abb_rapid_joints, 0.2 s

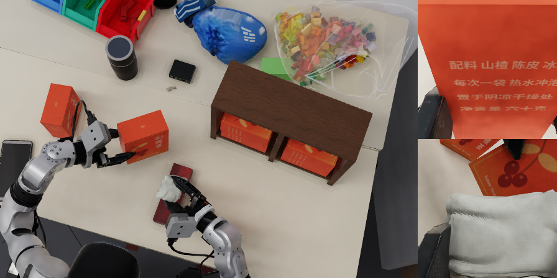R joints -19 -38 7 -33 -3 5 48, 266 -23 158, 43 88 -21, 64 -14 76, 57. L joints -44 52 0 -15 -49 66 -37, 335 103 161, 54 -72 -44, -77 -64 9, 49. Camera 42 -174 1392, 28 8 -96, 30 -95 0
T_ROB_R: MoveAbsJ [-18.6,-38.3,6.9,-33.1,-2.5,4.7,47.7], vmax, fine, tool0;
T_ROB_R: g_MoveTo 56.7;
T_ROB_L: MoveAbsJ [-43.5,52.3,0.2,-15.0,-49.2,65.6,-36.7], vmax, fine, tool0;
T_ROB_L: g_MoveTo 48.7;

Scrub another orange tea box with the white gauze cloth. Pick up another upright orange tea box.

T_ROB_R: MoveAbsJ [-19.0,-36.3,8.5,-28.5,-7.1,-6.0,43.6], vmax, fine, tool0;
T_ROB_R: g_MoveTo 16.3;
T_ROB_L: MoveAbsJ [-49.1,54.2,-6.3,-10.1,-49.2,65.9,-44.8], vmax, fine, tool0;
T_ROB_L: g_MoveTo 6.3;
